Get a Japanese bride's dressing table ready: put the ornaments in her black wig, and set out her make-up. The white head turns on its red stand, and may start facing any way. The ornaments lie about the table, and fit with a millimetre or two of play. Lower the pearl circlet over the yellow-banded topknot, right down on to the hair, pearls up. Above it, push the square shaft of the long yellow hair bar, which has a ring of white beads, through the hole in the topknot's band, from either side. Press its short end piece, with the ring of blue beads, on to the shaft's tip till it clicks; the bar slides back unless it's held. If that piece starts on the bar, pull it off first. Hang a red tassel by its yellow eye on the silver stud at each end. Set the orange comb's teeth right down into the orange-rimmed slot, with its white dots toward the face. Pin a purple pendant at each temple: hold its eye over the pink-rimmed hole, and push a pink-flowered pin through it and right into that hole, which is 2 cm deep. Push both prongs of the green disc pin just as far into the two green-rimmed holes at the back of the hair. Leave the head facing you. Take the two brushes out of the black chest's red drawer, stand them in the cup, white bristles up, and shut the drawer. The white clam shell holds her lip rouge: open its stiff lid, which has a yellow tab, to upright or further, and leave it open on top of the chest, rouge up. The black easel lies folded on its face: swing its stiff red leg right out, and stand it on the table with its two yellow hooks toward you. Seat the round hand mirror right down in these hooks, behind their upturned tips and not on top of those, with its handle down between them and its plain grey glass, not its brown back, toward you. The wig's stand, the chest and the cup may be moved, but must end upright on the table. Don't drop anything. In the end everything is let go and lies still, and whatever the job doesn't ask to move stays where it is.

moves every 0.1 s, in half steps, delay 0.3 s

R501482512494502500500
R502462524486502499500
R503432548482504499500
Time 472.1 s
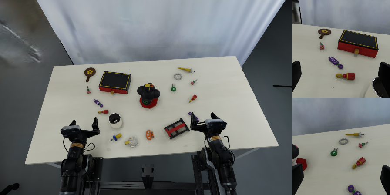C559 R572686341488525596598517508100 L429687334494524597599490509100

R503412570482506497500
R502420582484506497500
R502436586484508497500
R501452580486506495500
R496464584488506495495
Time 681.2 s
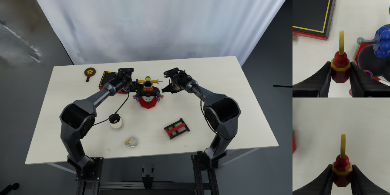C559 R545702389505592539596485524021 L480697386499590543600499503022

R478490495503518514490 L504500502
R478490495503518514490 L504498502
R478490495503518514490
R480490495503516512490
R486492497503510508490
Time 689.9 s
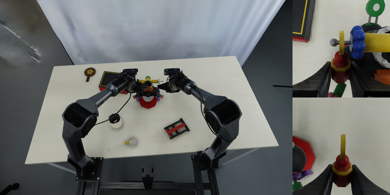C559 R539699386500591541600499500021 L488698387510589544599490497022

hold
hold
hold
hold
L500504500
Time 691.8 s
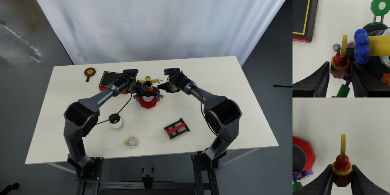C559 R539699386500591541600499500021 L487700387508590544600493497026

L504494496500500498506
L503484490500500498506
L497474484
R480498499 L492466475
R462498499500502502490 L484466471
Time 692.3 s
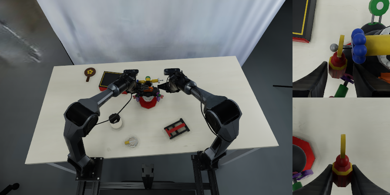C559 R539699387500591541600499500021 L488700387508589544600492497032

R454498499 L480472471
R462498495 L478480472494498502500
R482500495 L481488481494498504500
R498502494 L481492479494498504500
R506502494 L479494479494498504500
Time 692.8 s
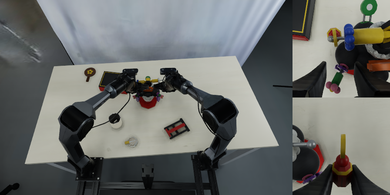C559 R532698387499591542600501501021 L488693383511588546599490496034

R506504494 L480494477
R506504494 L479494479
R506502496 L479494479
R504502496 L479494479496500502500
R502502498 L481494479
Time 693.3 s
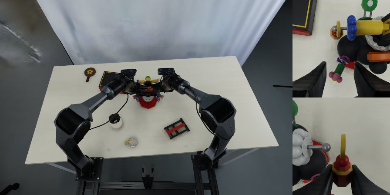C559 R530698387499591542600501500021 L487691380511589545599489497034

L485498485
L486500493
L486500495
L486500495
L486500495
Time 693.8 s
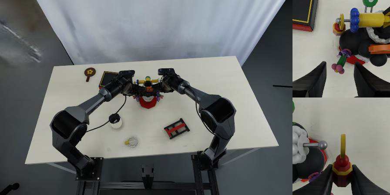C559 R531698386500591541600500500021 L486690377512589544599488497034

L488500497
L492500497
L494500500
hold
hold
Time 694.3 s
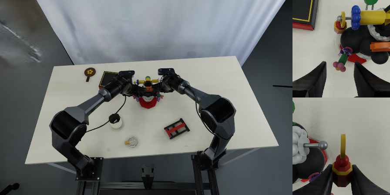C559 R531698386500591541600500500021 L485690376511590543599489496034

hold
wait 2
R496492500499500492490
R490484497495500486490
R492486497495500488490
R498492496496500494490
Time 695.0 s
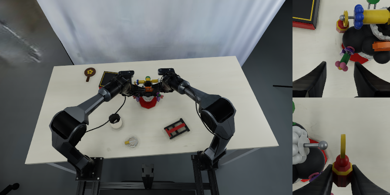C559 R531698387501591541600499499021 L484690376511590543599490497034

hold
hold
hold
R498502500
R492502501
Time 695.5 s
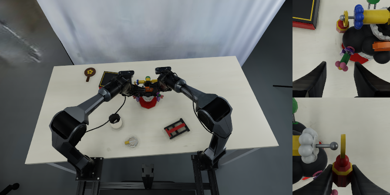C559 R529696386506592539600494500021 L484690376511590543599490497034

R488502501
R484502501
R482502499
R482500499
R488500499
R494500500
hold
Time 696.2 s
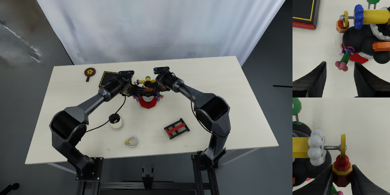C559 R526697386506592539600494500021 L484690376511590543599490497034

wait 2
R498502500 L485512515496500504500
L468524532491500509500
R498504500502500500504 L451538545487502513500
R498504500 L443552546483504515500
R498504500 L449550539483506513500
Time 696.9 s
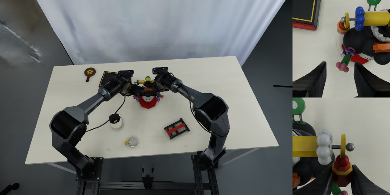C559 R526697386506592539600494500021 L483690378510590543599490497034

R500504500502498500514 L447550537481508513500
R500506500 L445552536481508511500
R500506500500498500494 L446550532481506511500
R498504498500500502494 L442554530481506509505
L440556528480506507505
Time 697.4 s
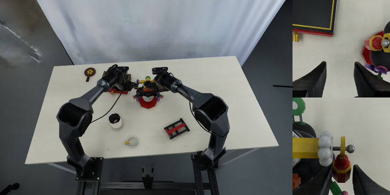C559 R525697387506592539600493499030 L472697387504594534600498495034

L442552526480508505500
R500496498500500500506 L440554524480508505500
R498492496500500500505 L443552520482508503500
R498490496 L447550514482508503500
R500492496 L463538508486506501500
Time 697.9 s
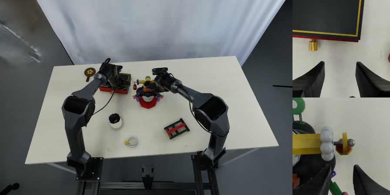C559 R525698386506592540600493500029 L460706394501598522600501491038

R501482492 L472532504488504499500
R501474490 L474530504490504499500
R503472488 L476530504490504499500
R501472490 L476528502490502501500
R501476492 L482524499492502499500
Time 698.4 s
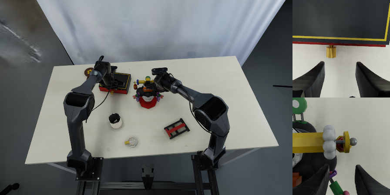C559 R525697386506591540600494500032 L450713398501599514599501487038

R501476492 L490518495492502499500
R499474492 L496516496
R499472490 L500514496
R499470490 L500512494
R499474490 L500512494
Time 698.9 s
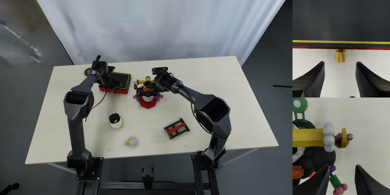C559 R525694384507591540600493500032 L446715399501599511599500486038

R498480494 L500512494
R498486496 L500510496
R498488498 L500508498
R498488496 L500504498
R500488496
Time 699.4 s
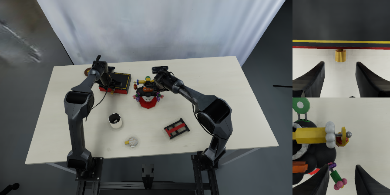C559 R525691383507591540600493500032 L446716399501600510599500486038

R500490498
R500494500
hold
hold
hold
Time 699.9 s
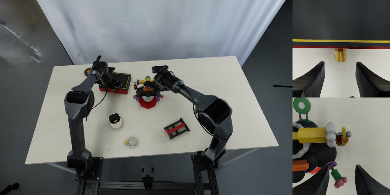C559 R525690383506592540600493500032 L446717398501600509599500486038

L502522502
L506544504
L506564502
L504574504
L504552504
L504528502
L504510502
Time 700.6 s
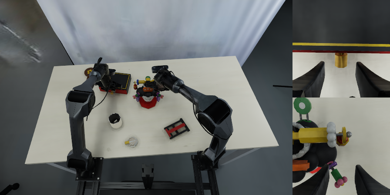C559 R525690383506592540600493500032 L446723399501600508599500486038

L504506500
L504506500502502500471
L504506500502502500471
L504504498500502500484
L502502498500500500492
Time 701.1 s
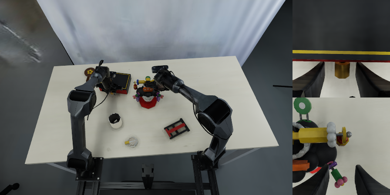C559 R525690383506592540600493500032 L446728399501600508599500486032

L502502500500500500492
L500502500500500500492
L502502500
hold
L499502486
L496504470
L491504451
L488504441
L488504435
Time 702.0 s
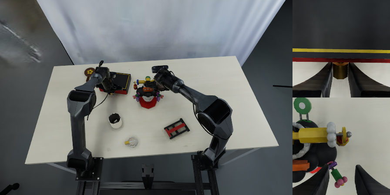C559 R525690383506592540600493500032 L446728397501600509599500486018

L489504433
L489504431
L488504435
L491504453
L493502459
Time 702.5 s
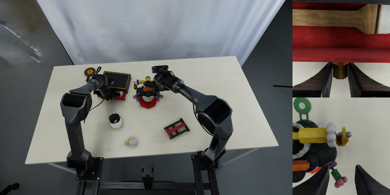C559 R525690383506592540600493500032 L444728385501600509599500486018

L493502461
L493502461
L494502466
L496500474
L496500478
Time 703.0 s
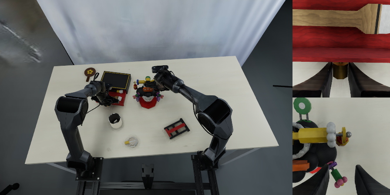C559 R525690383506592540600493500032 L443728376502599510599500486018

L496500478
L496500476
L496500476
L496500476
L497500482
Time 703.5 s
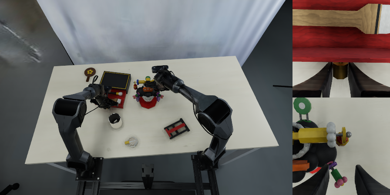C559 R525690383506592540600493500032 L442728372502599510599500486018

L497500488
L499500492
L499498492
L499500492
L499500492
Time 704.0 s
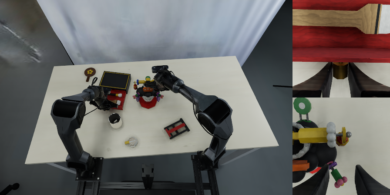C559 R525690383506592540600493500032 L442728369502599510599500486018

L499500492
L498500494
L498498496
L498498496
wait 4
L502500498498500500509
hold
L502500498500500500514
L502500498500500500510
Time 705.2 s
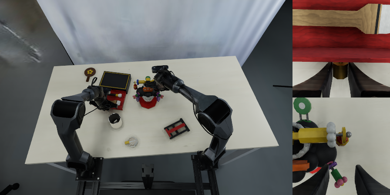C559 R525690383506592540600493500032 L442728369502599510599500485018

L500486502500498500510
L500470506502498500506
L501446520506498500505
L503426540510498501500
L507416575516498499500
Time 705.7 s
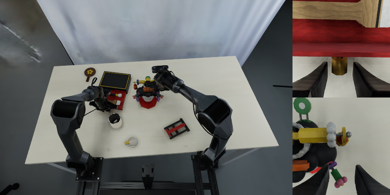C559 R525690383506592540600493500032 L442728367502600506599499485032

L509416599520498499500
L509424603520498499506
L508438595516498501506
L502466560510498503500
L496484534506498502500
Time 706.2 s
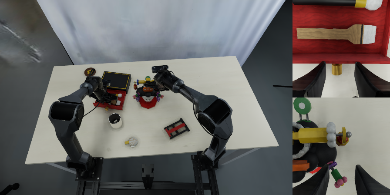C559 R525690383506592540600493500032 L444714377504599512599498485037

L495494518
L495496514
L495496516
L495494518506498502500
L495496514
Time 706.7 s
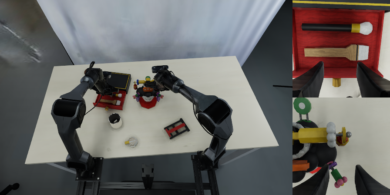C559 R525690383506592540600493500032 L445709384504599515599498485041

L497498510
L497498508
L500498506
L500500506
hold
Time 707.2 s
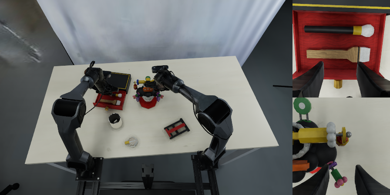C559 R525690383506592540600493500032 L445709386503599516599499486041

hold
hold
hold
L504500500500510502500
L506502502502520506500
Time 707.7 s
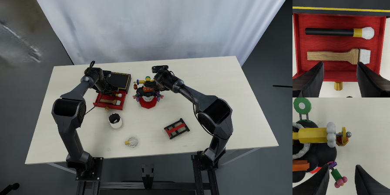C559 R525690383506592540600493500032 L445709386503598517599500486041

L508506503503534508500
L512508505503544510500
L514510505503548512500
L514512503503550514500
L512510505503550514500
L512508505503550514500
L512510505503550512500
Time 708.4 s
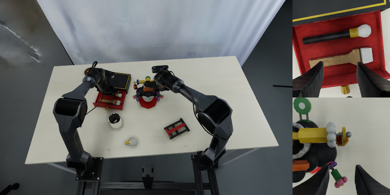C559 R525690383506592540600493500032 L446710387501598519593506464041

L514510505503550512500
L514510505503550514500
L514510503501550514500
L514510503501550514500
L514510503501550514500
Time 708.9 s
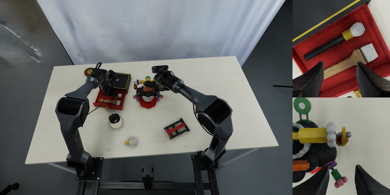C559 R525690383506592540600493500032 L448712389500598521575514435041

L514508505503550514500
L514508505503550514500
L514510503501550514496
L514512501501550516500
L514512501501550516500
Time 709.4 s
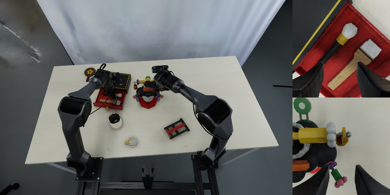C559 R525690383506592540600493500032 L450713391499597524545522413041

L516510501501548516500
L514512499499548516500
L514514497499548516500
L512512497499544514500
L510510497499538512500
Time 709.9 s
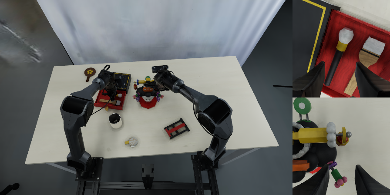C559 R525690383506592540600493500032 L453715392497596526512526404038

L506510494497524508500
L505510492496514506500
L503510490496506504500
L501508490
L501506492
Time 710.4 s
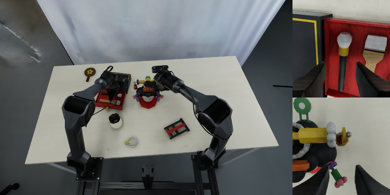C559 R525690383506592540600493500032 L455715393497596528489527404038

L501506492
L501506492
L501506492
L499504492
L498504494
L498502496
